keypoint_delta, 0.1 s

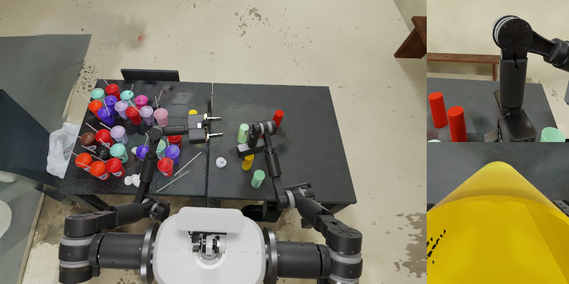R 204 1289 640, 0 100 0, 95 0 31, 55. L 32 1004 654, 100 -1 9, 9 0 -100, 79. Camera 1413, 1 87 50, 100 -1 0

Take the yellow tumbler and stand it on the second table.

R500500500476500492524500508 L500500500500500495500500504
